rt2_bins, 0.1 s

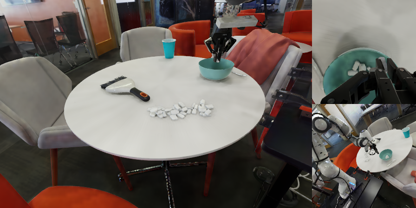R 489 -74 120, 3 -1 -100, 68 74 1, 13. Camera 184 625 371, 60 -58 -55, -73 -68 -7

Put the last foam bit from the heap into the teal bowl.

0 131 119 124 128 127 128 255
